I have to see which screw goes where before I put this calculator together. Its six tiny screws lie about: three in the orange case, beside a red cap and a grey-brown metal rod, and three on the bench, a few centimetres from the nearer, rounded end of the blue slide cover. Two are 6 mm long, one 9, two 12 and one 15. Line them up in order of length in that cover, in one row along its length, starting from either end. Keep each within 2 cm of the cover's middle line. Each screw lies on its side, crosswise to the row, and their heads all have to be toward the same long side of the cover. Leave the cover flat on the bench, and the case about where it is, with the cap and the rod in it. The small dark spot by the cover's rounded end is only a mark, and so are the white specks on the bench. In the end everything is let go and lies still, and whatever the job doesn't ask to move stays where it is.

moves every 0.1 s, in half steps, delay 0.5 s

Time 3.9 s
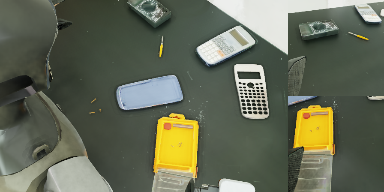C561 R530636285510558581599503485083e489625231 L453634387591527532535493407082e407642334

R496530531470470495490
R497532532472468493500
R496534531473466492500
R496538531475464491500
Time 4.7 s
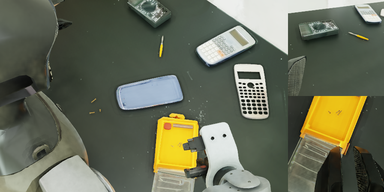C561 R526645299482583553596503526011e511612238 L453634387591527532535493407082e407642334

R503536524489468488500
R505528520493474490500
R509512516497484491500
R511508515499488493500
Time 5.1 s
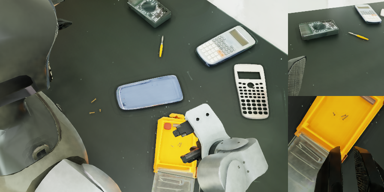C561 R524651306477590538587502549011e519610248 L453634387591527532535493407082e407642334

R511506515502490493500
R511504517503492492500
R512502516503494492500
R512500519504494493500e507490513
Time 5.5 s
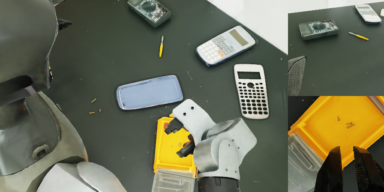C561 R521658310473593526576504565011e522613255 L453634387591527532535493407082e407642334

R514500517504492493500e507490513
R509500516504494496500
R508500514503496497500
R508494514504498496500
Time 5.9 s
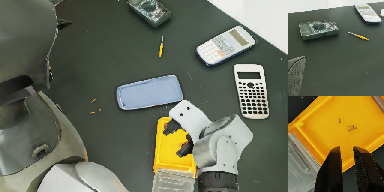C561 R521660311472593523572504569011e522614257 L453634387591527532535493407082e407642334

R511490512503498494500
R514488512504500493500
R514488512504500493500
R514488512506500495500
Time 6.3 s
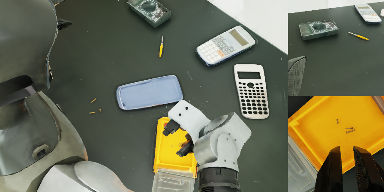C561 R521662312472594521569504572011e523614259 L453634387591527532535493407082e407642334

R511490509504500496500
R507492507
R504494504
R503496503
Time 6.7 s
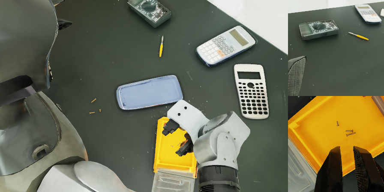C561 R521663312472594521568504573011e523614259 L453634387591527532535493407082e407642334

hold
hold
hold
hold
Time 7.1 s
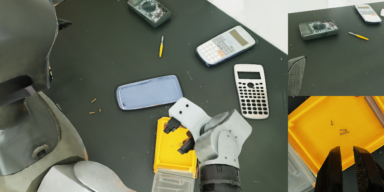C561 R522662313473594522568502573011e523614260 L453634387591527532535493407082e407642334

R500502500499490499500
R500502503496478496500
R497504503495464494500
R497508500493458493500
R497510497493454493500
R496510498493454493500
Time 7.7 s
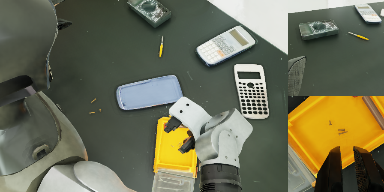C561 R522661314474594523568501573011e523614260 L453634387591527532535493407082e407642334

R497510500495454491500e508484523
R497510500493454490500e508482523
R496510496493454493500
R494512497495456494500
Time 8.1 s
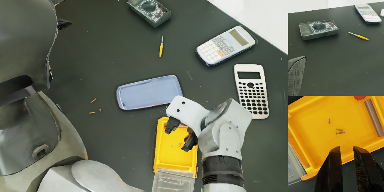C561 R522661315474595516552500585011e524613263 L453634387591527532535493407082e407642334

R496510498495454491500
R497508500496454490500
R500508500497454491500
R500508500499454490500e505482520
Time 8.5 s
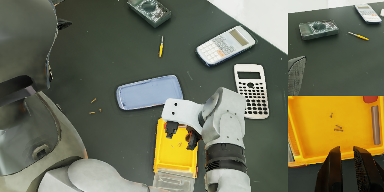C561 R523662316477597507526499596011e525611267 L453634387591527532535493407082e407642334

R499508501500454492500e505478520
R496510498499454493500
R494514497499456493500
R496510501500456492500
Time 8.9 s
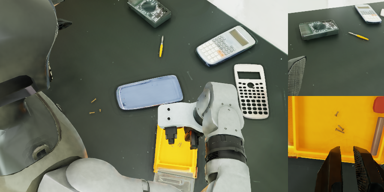C561 R522663316482598500499500600011e526611271 L453634387591527532535493407082e407642334

R497508503503454492500
R497508503503454492500
R497510503504454493500
R497510503504454493500
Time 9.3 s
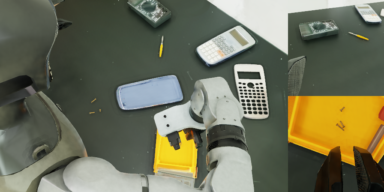C561 R522663317489599496472500596011e526608274 L453634387591527532535493407082e407642334

R499510501503460494500
R499512501502466496500
R497510500500480497500
R497506497500490500500
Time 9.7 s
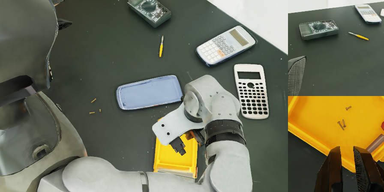C561 R522664317495600496450500586011e526608276 L453634387591527532535493407082e407642334

R497502497
R497502497
R499502496
hold
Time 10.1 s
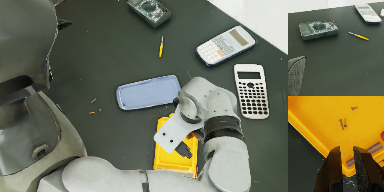C561 R522666318500600499429501570011e526608278 L453634387591527532535493407082e407642334

hold
hold
hold
hold
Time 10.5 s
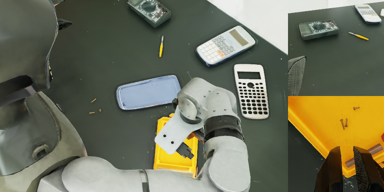C561 R522666318500600499427500569011e526608278 L453634387591527532535493407082e407642334

hold
R493500487
R488502476
R483502473500502500500
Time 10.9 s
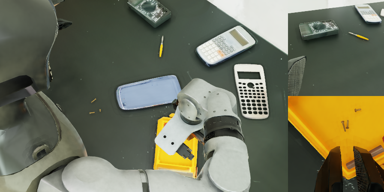C561 R522667317500600499427501569011e526608278 L453634387591527532535493407082e407642334

R484502482
R489504488
R490508490
R493510490
R495510491
R495510494
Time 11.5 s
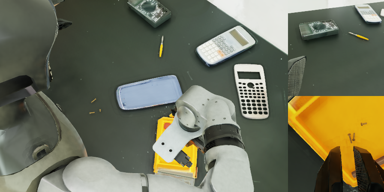C561 R521667313500600498428501569011e526608274 L453634387591527532535493407082e407642334

R496510493
R495508494501502501500
R497504497
hold
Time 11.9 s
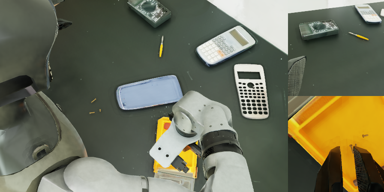C561 R520668311500600498428501570011e526608272 L453634387591527532535493407082e407642334

hold
hold
R500506500
R499510499
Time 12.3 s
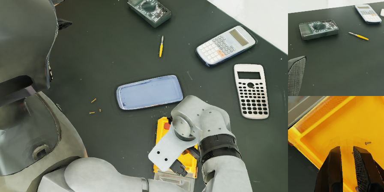C561 R519669310499600498429501570011e526609271 L453634387591527532535493407082e407642334

R500514500
R499512501
R499508501
R497506500
R497506500
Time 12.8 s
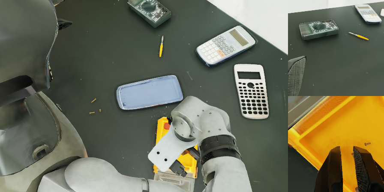C561 R519670310499600499429500570011e526609271 L453634387591527532535493407082e407642334

R497506500
R497506500
R496506501
R494506500
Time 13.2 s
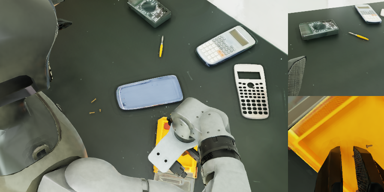C561 R519671310499600499428500570011e526610271 L453634387591527532535493407082e407642334

R494506500
R496502498
R497498500
hold
R500500500
R500500503
R501500504
R501500504
R503500506
R503500506
R501500507
R501500507
R501500507
R503500506
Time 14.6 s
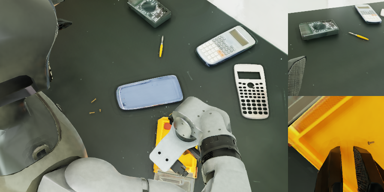C561 R520671310500600499429501570011e526610271 L453634387591527532535493407082e407642334

R503500506
R500494503
R496488501
R497484508
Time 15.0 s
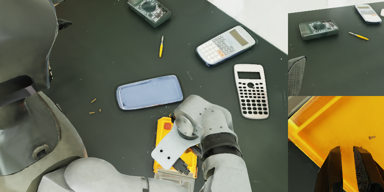C561 R521671311500600499429501571011e526610272 L453634387591527532535493407082e407642334

R498484515
R499488517
R497496508
R498498507
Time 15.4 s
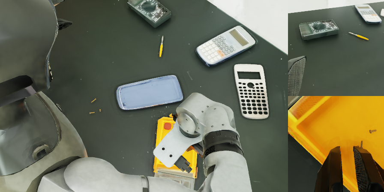C561 R522670312500600499429500571011e526610273 L453634387591527532535493407082e407642334

R498498510
R498498513
R500498511
R500498511
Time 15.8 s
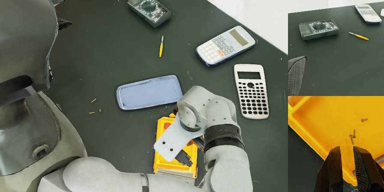C561 R522668315500600500429500570011e526609275 L453634387591527532535493407082e407642334

R500498508
R498500504
R496500501
R496500501
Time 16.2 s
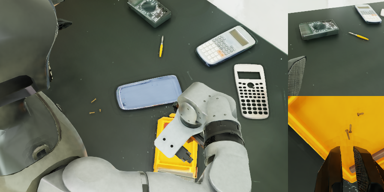C561 R522667317500600500429500570011e526609277 L453634387591527532535493407082e407642334

R496500501
R496500501
hold
hold
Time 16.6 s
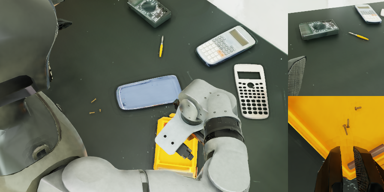C561 R523667318500600499429500571011e526609278 L453634387591527532535493407082e407642334

hold
R496500490
R494500481
R487502471
R485504470
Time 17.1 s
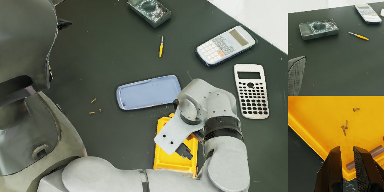C561 R522667318499600499429500570011e526609278 L453634387591527532535493407082e407642334

R484508471
R487510474501500499500
R493512484
R499514496
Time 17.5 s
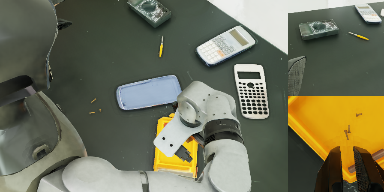C561 R522667316499600499429500570011e526608276 L453634387591527532535493407082e407642334

R501512501
R501510499
R503508497
R503506500
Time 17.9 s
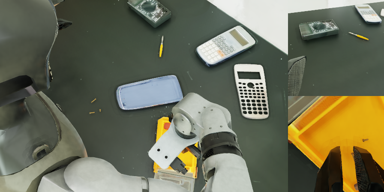C561 R519669310499600498429501571011e526609272 L453634387591527532535493407082e407642334

R506504500
R504504502
R506502503
R507502504
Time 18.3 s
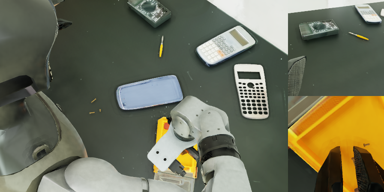C561 R519670310499600499429500570011e526610271 L453634387591527532535493407082e407642334

R507502504
R507502504
R507502504
R508502503
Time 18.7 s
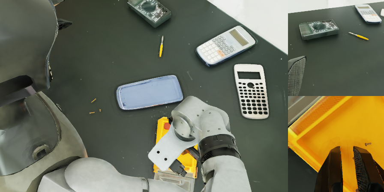C561 R519671311499600498429500571011e526610271 L453634387591527532535493407082e407642334

R508502503
R508502503
R504494502
R504486499
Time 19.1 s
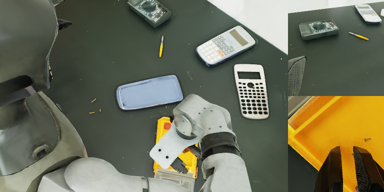C561 R520671311499600499430500571011e526610272 L453634387591527532535493407082e407642334

R503484506
R501486513
R501490516
R503496509
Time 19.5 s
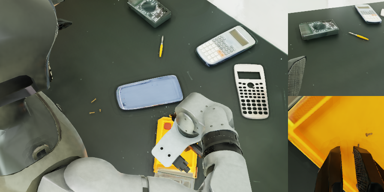C561 R521670312499600499429500571011e526610273 L453634387591527532535493407082e407642334

R503498506
R503498509
R502498511
R502500511
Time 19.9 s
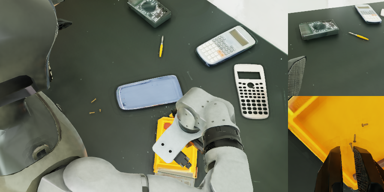C561 R521668314500600499429500570011e526609275 L453634387591527532535493407082e407642334

R504500510
R503500506
hold
hold
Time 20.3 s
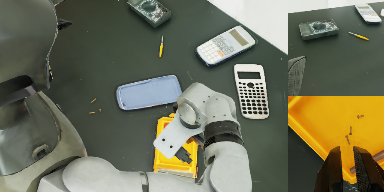C561 R522667316500600499429500570011e526608276 L453634387591527532535493407082e407642334

hold
hold
hold
R492502491
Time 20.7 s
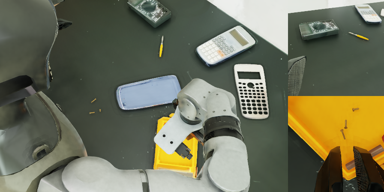C561 R522667318499600499429500570011e526609278 L453634387591527532535493407082e407642334

R486502485
R482502484
R486502488
R489504491
R492508491
R493508493
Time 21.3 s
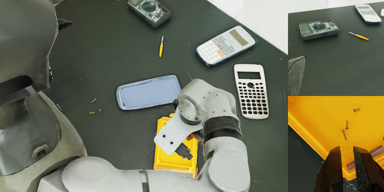C561 R522667317500600499429501570011e526609278 L453634387591527532535493407082e407642334

R496510493501498499500
R497510494
R499508496
R500504497
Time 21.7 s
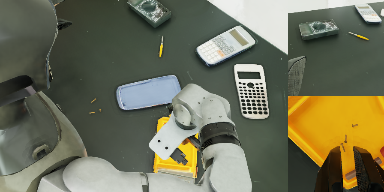C561 R519668315499600498429500570011e526609276 L453634387591527532535493407082e407642334

hold
hold
hold
R503502497
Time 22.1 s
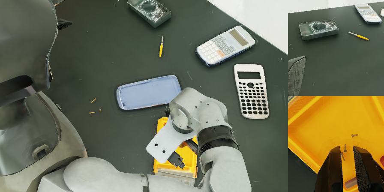C561 R518669314499600498428500570011e526610275 L453634387591527532535493407082e407642334

hold
hold
hold
R500506500
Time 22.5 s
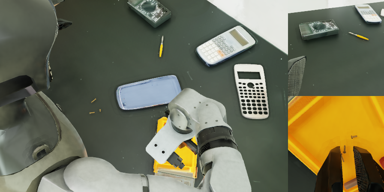C561 R518669314499600498428500570011e526610274 L453634387591527532535493407082e407642334

R500514500
R500512500
R501506501
R500504500500500500489
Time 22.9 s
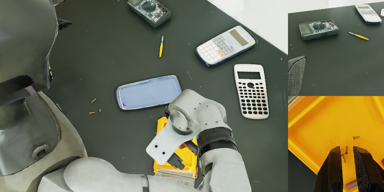C561 R518670313499600499428501570011e526610274 L453634387591527532535493407082e407642334

R499504501500500500489
R496504501
R496504501
R496496501
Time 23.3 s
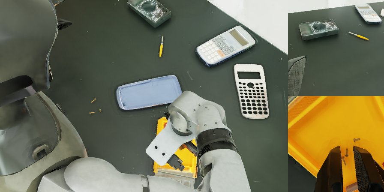C561 R518671313499600499428500569011e526610274 L453634387591527532535493407082e407642334

R494488500
R496476498
R497466500
R500474503
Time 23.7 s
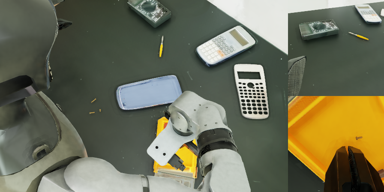C561 R519671313500600499428501570001e526610274 L453634387591527532535493407082e407642334

R497486503
R499494501
R499494501
R501494501
R501494501
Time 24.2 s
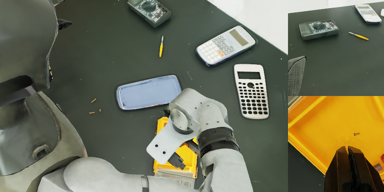C561 R518668313500600499428501570001e526609273 L453634387591527532535493407082e407642334

R501496501
hold
hold
hold
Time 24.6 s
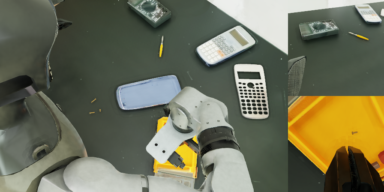C561 R518667313500600499428500570001e526608273 L453634387591527532535493407082e407642334

R494492514500490500500
R486484526500478500500
R477484540499466501500
R472490543497460500500
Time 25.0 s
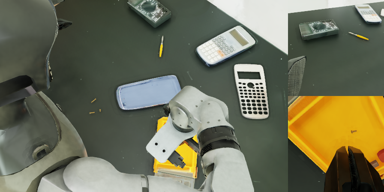C561 R518666314499600499428500570001e526608274 L453634387591527532535493407082e407642334

R472496543497458500500
R474498543496458498500
R479502545497458497500
R481504545497458497500
R483506543497458497500
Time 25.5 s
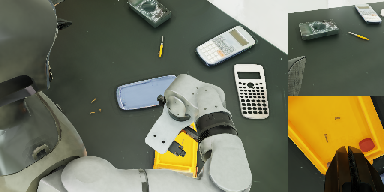C561 R515663320500600501419499558001e526607280 L453634387591527532535493407082e407642334

R483506546497456497500
R486508546497458497500
R487510548499458496500
R494514541497462494500
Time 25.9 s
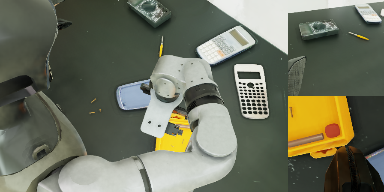C561 R510662328499600500407499537001e523607290 L453634387591527532535493407082e407642334

R502516534497468491500
R509516527499476490500
R512514513499484490500
R512516508497490491500e480484513
